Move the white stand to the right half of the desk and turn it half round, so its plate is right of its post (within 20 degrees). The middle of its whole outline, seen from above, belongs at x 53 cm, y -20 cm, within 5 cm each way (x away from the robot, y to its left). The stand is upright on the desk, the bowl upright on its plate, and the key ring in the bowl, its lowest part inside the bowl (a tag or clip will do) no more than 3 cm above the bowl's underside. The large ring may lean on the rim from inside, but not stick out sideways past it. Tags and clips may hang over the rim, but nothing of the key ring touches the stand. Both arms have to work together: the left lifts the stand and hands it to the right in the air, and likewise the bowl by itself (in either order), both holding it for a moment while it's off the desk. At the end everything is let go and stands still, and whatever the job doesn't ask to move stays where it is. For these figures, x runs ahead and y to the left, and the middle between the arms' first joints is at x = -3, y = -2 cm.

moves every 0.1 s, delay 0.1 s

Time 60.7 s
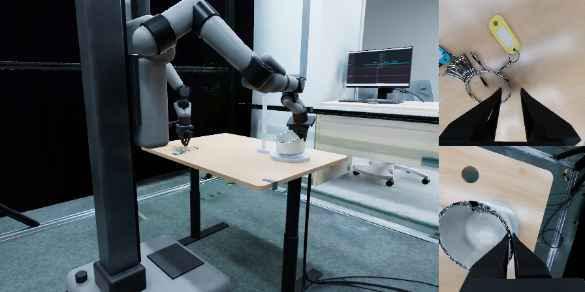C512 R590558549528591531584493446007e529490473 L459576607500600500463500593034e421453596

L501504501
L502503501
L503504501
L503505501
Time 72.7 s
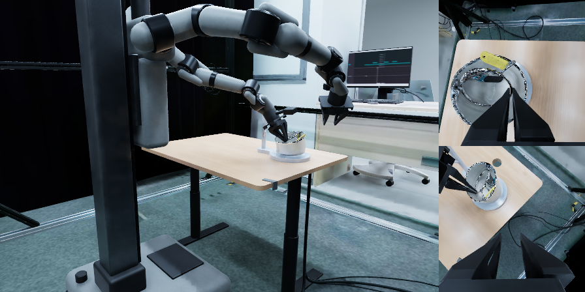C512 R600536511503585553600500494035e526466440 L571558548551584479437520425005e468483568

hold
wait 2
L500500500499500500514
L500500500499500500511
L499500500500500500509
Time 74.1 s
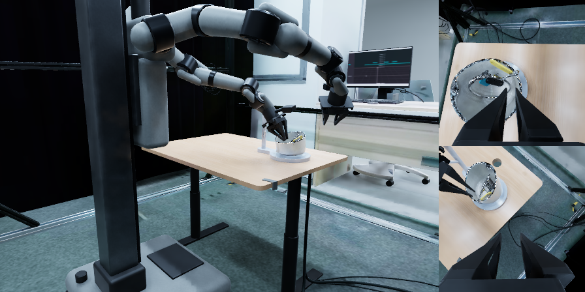C512 R600536511503585553600500494035e526466440 L569554546550583477435519426014e465481572

L487461513
L488454514
L489452514
L490455512
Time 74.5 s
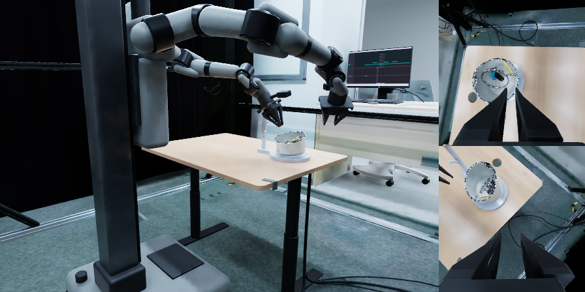C512 R600536511503585553600500494035e526466440 L563538548550584477435519427014e460474580

L492459511
L494473508
L496483507
L497492504
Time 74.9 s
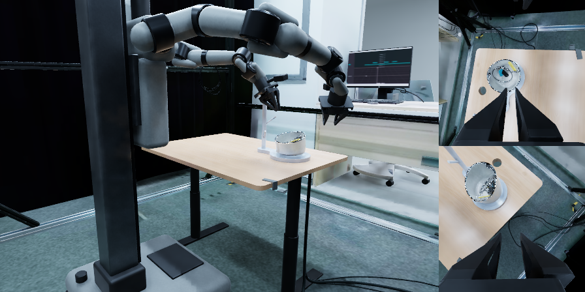C512 R600536511503585553600500494035e526466440 L561526551551583478435520426014e458468584

L499496502
L499499502
L499499502
L499499502
hold
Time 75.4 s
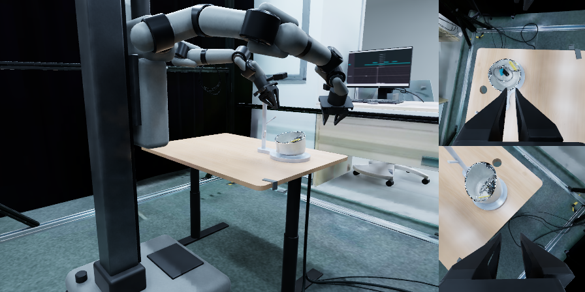C512 R600536511503585553600500494035e526466440 L561525551551584478435520426014e457467584

hold
hold
hold
hold
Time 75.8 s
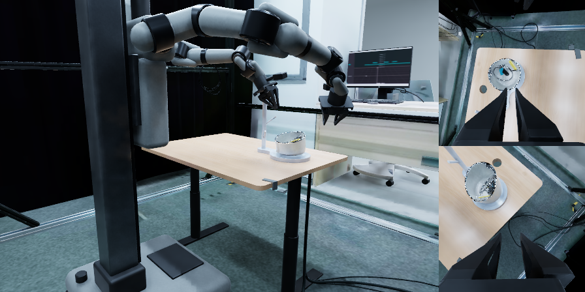C512 R600536511503585553600500494035e526466440 L561525551550584478436520426014e457467584

hold
hold
hold
hold
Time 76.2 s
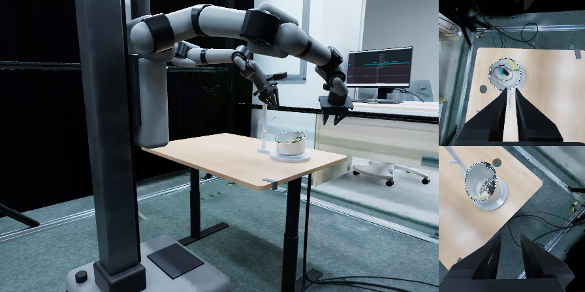C512 R600536511503585553600500494035e526466440 L561525551550584478436520426014e457467584

hold
hold
hold
hold
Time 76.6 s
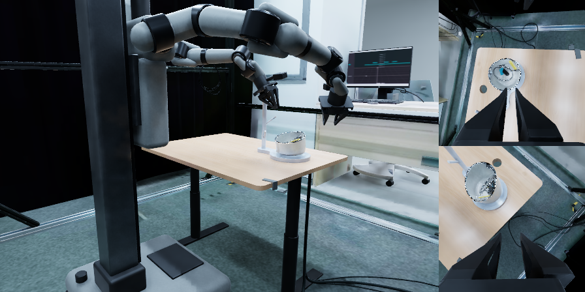C512 R600536511503585553600500494035e526466440 L561525551550584478436520426014e457467584

hold
hold
hold
hold
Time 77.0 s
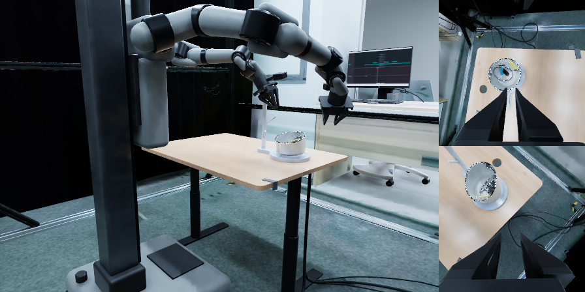C512 R600536511503585553600500494035e526466440 L561525551550584478436520426014e457467584

done
